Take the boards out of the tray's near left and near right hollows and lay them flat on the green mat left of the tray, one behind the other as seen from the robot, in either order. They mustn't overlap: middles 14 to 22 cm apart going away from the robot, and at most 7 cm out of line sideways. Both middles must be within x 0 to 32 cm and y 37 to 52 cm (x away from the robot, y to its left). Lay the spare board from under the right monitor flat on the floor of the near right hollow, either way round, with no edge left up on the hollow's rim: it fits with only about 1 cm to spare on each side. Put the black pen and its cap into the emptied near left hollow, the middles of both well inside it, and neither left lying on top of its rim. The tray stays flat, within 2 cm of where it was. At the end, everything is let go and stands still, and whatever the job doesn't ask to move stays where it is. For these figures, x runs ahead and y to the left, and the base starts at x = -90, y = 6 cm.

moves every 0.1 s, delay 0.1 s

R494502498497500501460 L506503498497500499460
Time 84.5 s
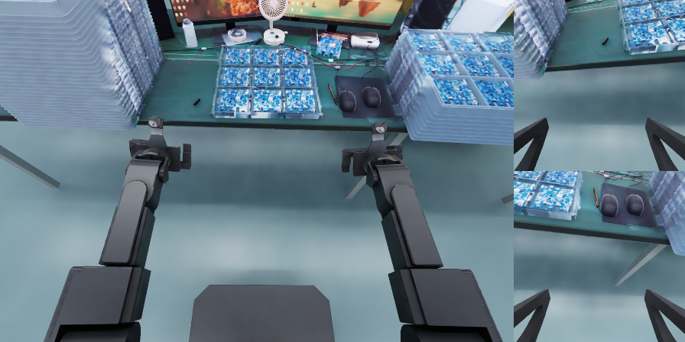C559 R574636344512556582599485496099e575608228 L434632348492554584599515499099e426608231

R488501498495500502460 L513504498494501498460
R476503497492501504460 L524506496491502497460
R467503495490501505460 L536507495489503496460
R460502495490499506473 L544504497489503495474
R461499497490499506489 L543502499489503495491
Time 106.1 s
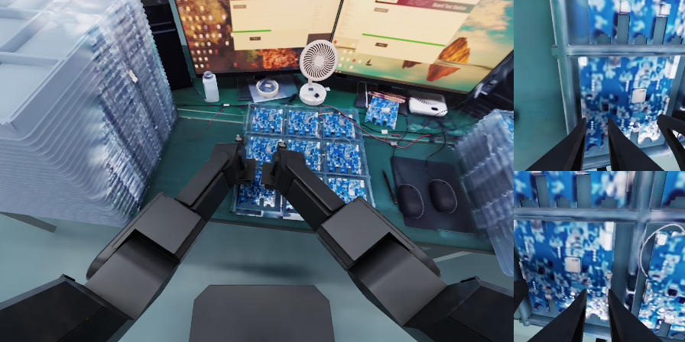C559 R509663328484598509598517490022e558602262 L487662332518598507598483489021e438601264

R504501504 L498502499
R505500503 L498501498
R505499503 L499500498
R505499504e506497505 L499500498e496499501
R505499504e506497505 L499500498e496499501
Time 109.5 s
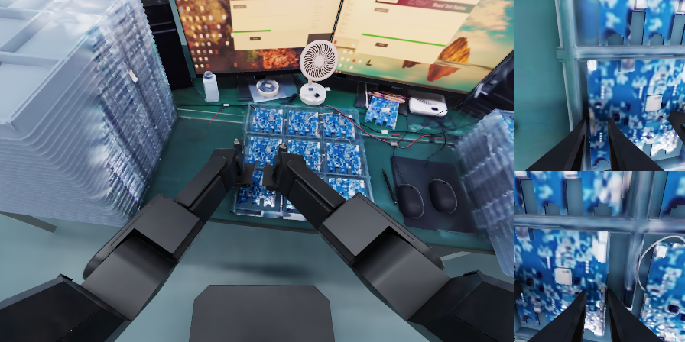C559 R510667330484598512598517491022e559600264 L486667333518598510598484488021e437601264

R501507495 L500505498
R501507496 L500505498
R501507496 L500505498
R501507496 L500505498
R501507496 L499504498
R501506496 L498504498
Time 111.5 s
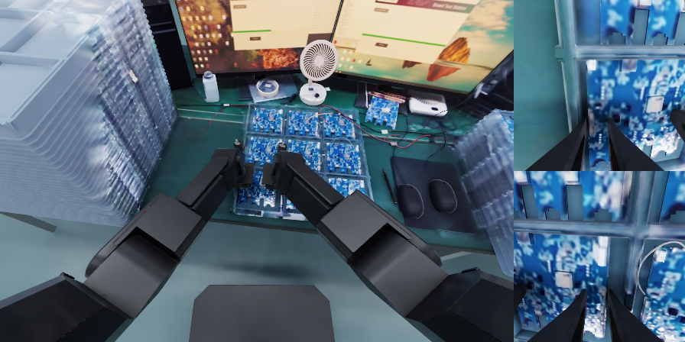C559 R510667331485598511598516491022e559600265 L486667333517598509598484489021e438601265

R491502496500499502500 L507501496499501498500
R491502495500500503500 L508501495499501497500
R490501494499500505500 L508501495499501496500
R490500494499499505500 L509501494499502495500
R491500492500500505500 L509501493499502496500
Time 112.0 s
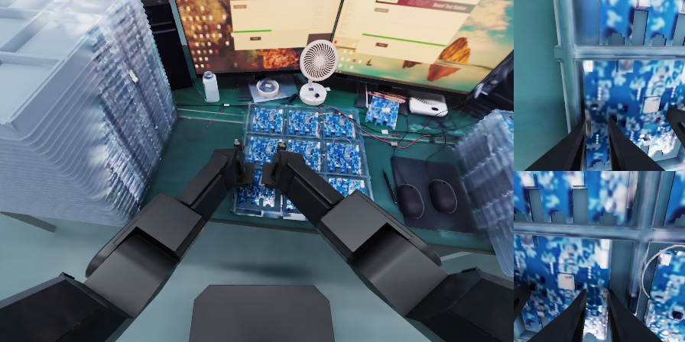C559 R509667332483598512598518491022e559600265 L486667333519598508598481489022e438601265

R491501491500500504500 L509501493500501496500
R490500491499499504500e503502497 L509500492500501496500
R490500491499499504500e502500499 L509500492500502497500
R491499493 L509500492499502497500
R491499493 L509500492499502497500
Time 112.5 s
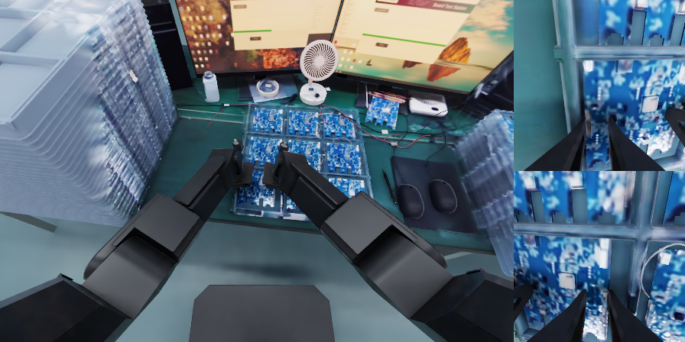C559 R509667331480597514597522490022e561600265 L486667333521597508597480489022e437601264

R491499493 L509500493
R491499494 L509500493
R491500494 L509500493
R491500494 L508501492
R491499495 L508501492
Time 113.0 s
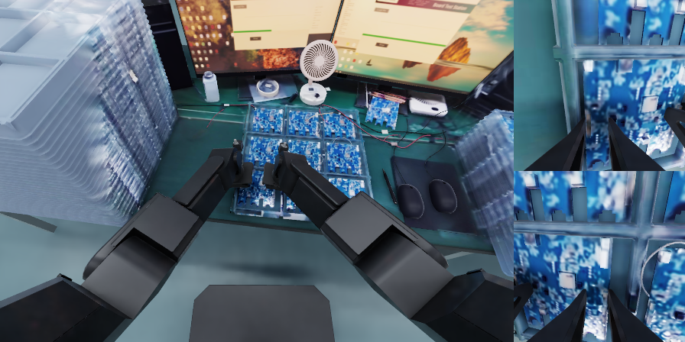C559 R509667331480597513597522490023e561600265 L486667333522597508597479489022e437601264

R491499495 L508501494
R492499496 L508501494
R492500497 L508501494
R492500497 L508501494
R492500497 L508501494
R492500497 L508501494
R492499497 L508501495
R492499497 L508501494
R492500497 L508501494
R492499497 L508501494
R492498498 L508500495
R492497498 L508499496
R492496499 L508497496
R492494500 L508496497
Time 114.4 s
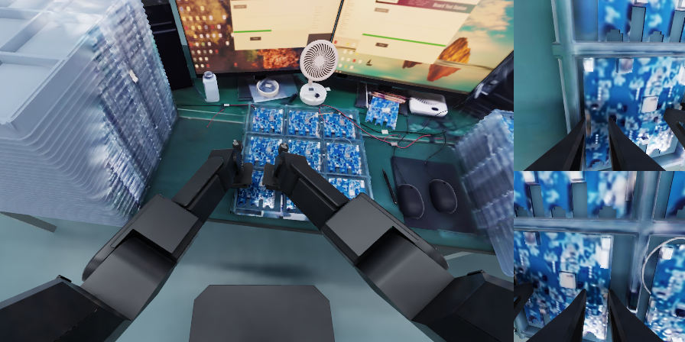C559 R509667330479597513597522490023e561600264 L486667332522597507597479489022e436601264

R492492501 L509494499
R493490503 L509491501
R493489504 L509489502
R493488505 L510486504503501498500
R493486505 L510483506503501498500
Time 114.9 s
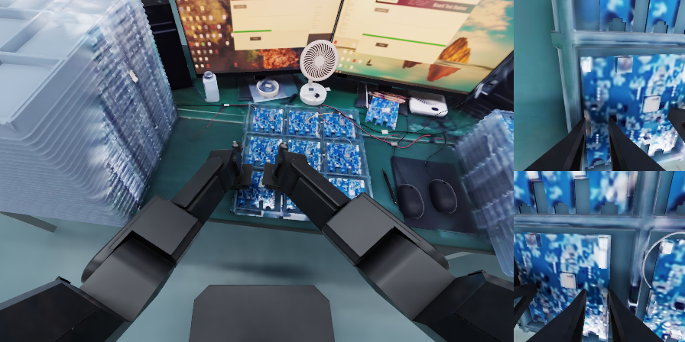C559 R508665330479597511597522490023e562600264 L486666330522598505597479490022e436601263

R494485506 L510481507503502498500
R494483507 L510479508504502498500
R494481507 L510478508504502498500
R494481506 L511476508504502499500
R494481506 L511475509504502499500
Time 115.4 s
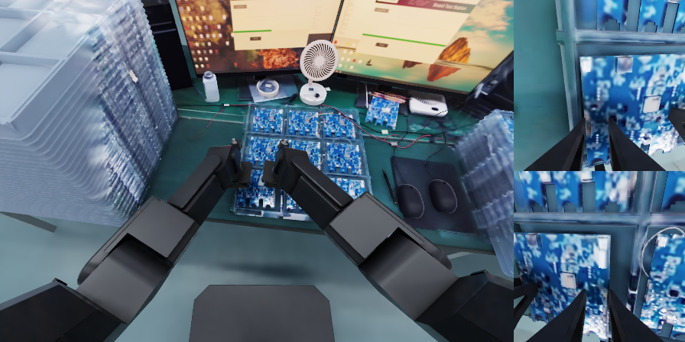C559 R508660329479597511597522489023e563600264 L486662330522597504597478491023e435601263

R494481506 L512476509504502498500
R494481505 L511476509504502498500
R493487504 L510482508505502498500e495495508
R493493504e500497506 L510487507505502499500e495495508
R493495504e499497506 L510489506504503500500
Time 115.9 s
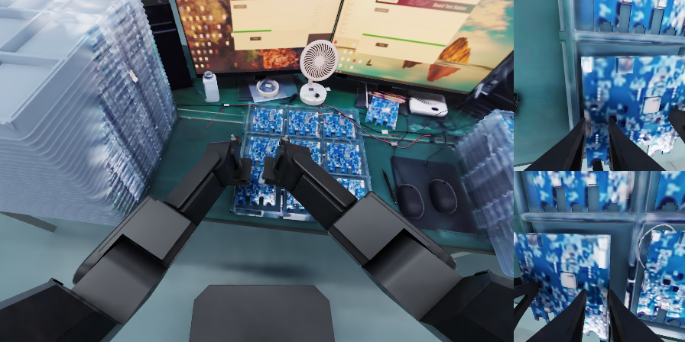C559 R508657328478597510597523489023e564600264 L485659329522598504597479491023e433601263

R496493506 L513486510504503498500
R496491508 L513485510504503498500
R496491508 L513485510504502498500
R496491508 L512485510504502498500
R496492507 L512486509504502498500
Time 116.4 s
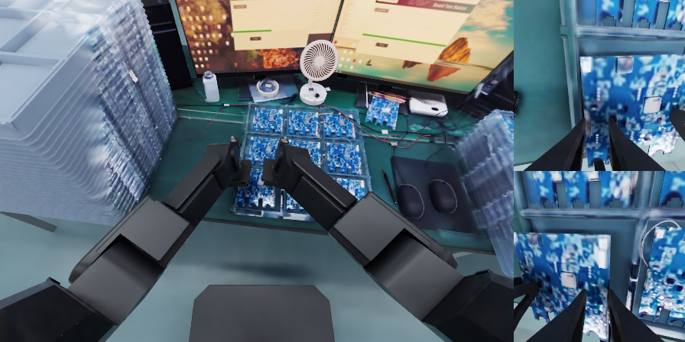C559 R508657328479597511597523490023e564599265 L485659329522598504597479491023e432601263

R496493506 L512487509504502498500
R495493506 L511488508503502498500
R495493506 L511488508503502498500
R495493506 L511488508503502498500
R495493506 L511488508503502498500
R495493506 L511488508504502498500
R495493506 L511488508504502498500
R495493506 L511488508503502498500
R495494506 L511488507503502499500
R495494506 L511488508503502499500
R495493506 L511488508503502498500
R495493506 L511489508503502498500 B506498505
R495494506 L511489508503502498500 B510495511
R495494506 L511489508503502498500 B514493516
R495494506 L511489508503502498500 B516491519
R495493506 L511489508503502498500 B517489520
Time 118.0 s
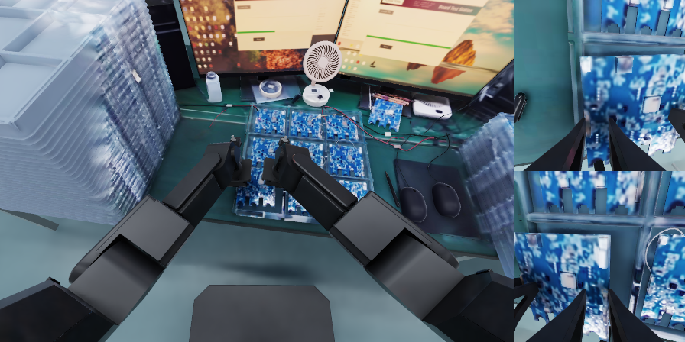C559 R508657328479597511597522490023e565599265 L485659329522598504597479491023e432601263

R495493506 L511489508503502498500 B517489520
R495494506 L511489508503502498500 B517488520
R494493506 L511489507503502498500 B517489520
R495493506 L511489507503502498500 B517489520
R495493506 L511489507503502498500 B517489520
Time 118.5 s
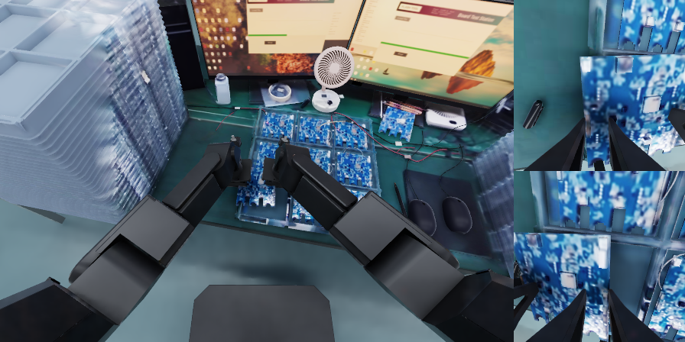C559 R508657328479597511597522490023e565599265 L485659329522598504597479491023e432601263

R494493506 L511489507503502498500 B517489520
R495494506 L511489507503502498500 B517488520
R494494506 L511489507503502498500 B517488520
R494494506 L511489507503502498500 B517488520
R494493506 L511489507503502498500 B517488520
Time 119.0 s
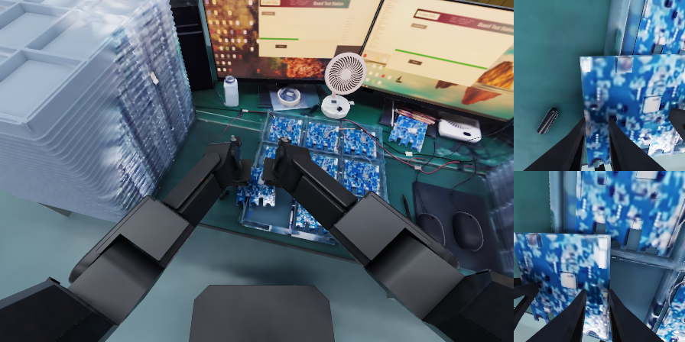C559 R508657328479597511597522490023e564599265 L485659329522598504597479491023e432601263

R495493506 L511489507503502498500 B517489520
R495494506 L511489507503502498500 B517489520
R494493506 L511489507503502498500 B517489520
R494494505 L511489507503502498500 B517489520
R495493506 L511489507503502498500 B517488520
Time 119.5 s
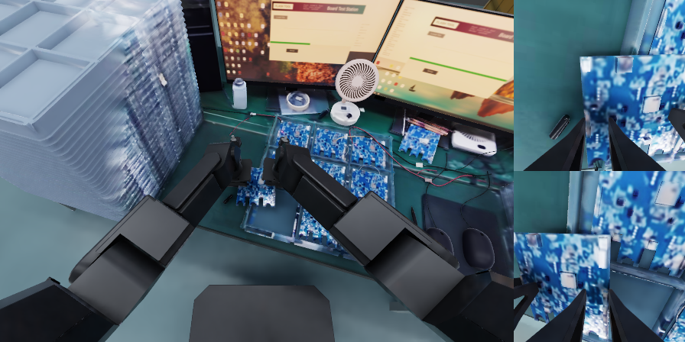C559 R508657328479597511597522490023e565599265 L485659329522598504597479491023e432601263

R495493506 L511489507503502498500 B517488520
R495493506 L511489507503502498500 B517488520
R495493506 L511489507503502498500 B517488520
R495493506 L511489507503502498500 B517489520
R495493506 L511489507503502498500 B517489520
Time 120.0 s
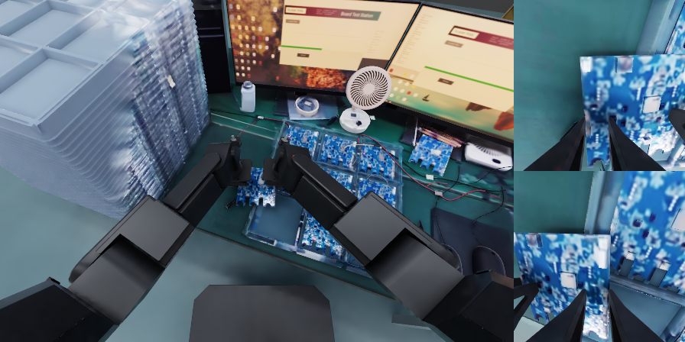C559 R508657328479597511597522490023e564599265 L485659329522598504597479491023e432601263

R495493506 L511489507503502498500 B516489520
R495494506 L511489507503502498500 B516488520
R494493506 L511489507503502498500 B516488520
R495493506 L511489507503502498500 B517488520
R495493506 L511489507503502498500 B517488520
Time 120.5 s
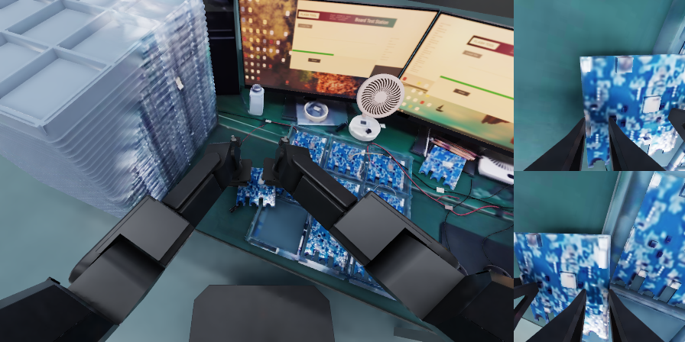C559 R508657328479597511597522490023e564599265 L485659329522598504597479491023e432601263

R495493506 L511489507503502498500 B517488520
R495494506 L511489507503502498500 B517488520
R495493506 L511489507503502498500 B517489520
R495493506 L510489507503502498500 B517489520
R495493506 L511489507503502498500 B516489520
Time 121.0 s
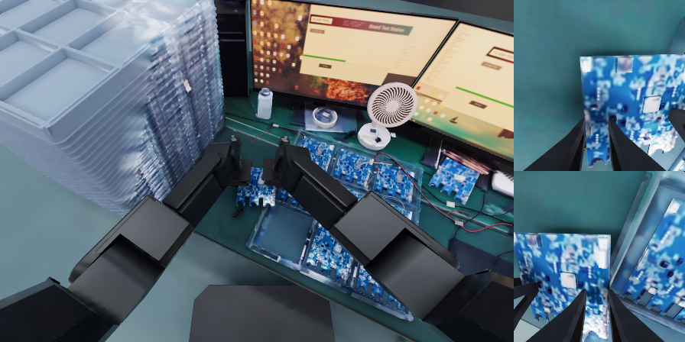C559 R508657328479597511597522490023e565599265 L485659329522598504597479491023e432601263

R494493506 L511489507503502498500 B516488520
R494494506 L511489507503502498500 B516488520
R495494506 L510489507503502498500 B517488520
R494493506 L511489507503502498500 B517488520
R494493506 L511489507503502498500 B517488520
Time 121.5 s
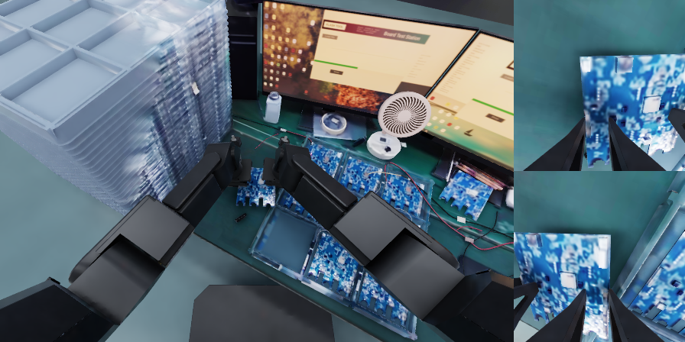C559 R508657328479597511597522490023e565599265 L485659329522598504597479491023e432601263

R495494506 L511489507503502498500 B517488520
R494493506 L511489507503502498500 B516488520
R495493506 L511489507503502498500 B516489520
R495494506 L511489507503502498500 B516489520
R494493506 L511489507503502498500 B516489520
